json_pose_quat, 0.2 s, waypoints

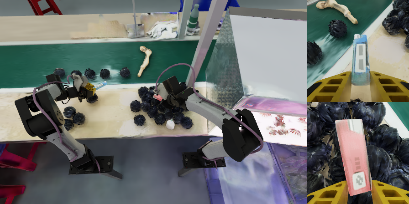R 297 -111 113, 46 21 -86, 73 -64 24, 25. L 382 288 127, 48 -77 -42, -85 -53 2, 20. Camera -129 -18 865, 49 -2 -87, -5 -100 0
{"right": {"position": [0.297, -0.111, 0.113], "rotation": [0.008, 0.866, 0.424, 0.264], "gripper": 0.025}, "left": {"position": [0.382, 0.288, 0.127], "rotation": [0.267, 0.738, -0.403, 0.470], "gripper": 0.020}}

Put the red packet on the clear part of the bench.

{"right": {"position": [0.301, -0.057, 0.127], "rotation": [-0.037, 0.798, 0.528, 0.287], "gripper": 0.014}, "left": {"gripper": 0.008}}
